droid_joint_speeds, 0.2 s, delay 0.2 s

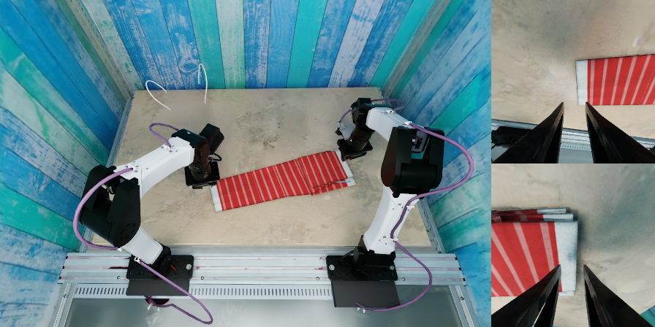R joints -4 117 84 -56 0 -18, 378 -329 38, -1 0 -100, 24 -97 0, 27. L joints -28 93 65 -61 -1 -40, 247 173 85, 0 1 -100, 21 -98 -1, 30. Camera -108 22 852, 49 2 -87, 1 -100 -2

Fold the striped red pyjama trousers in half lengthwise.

[0.00, 0.00, -0.01, 0.00, 0.00, 0.00, 0.72, 0.00, 0.01, 0.01, 0.00, 0.00, 0.00, 0.67]
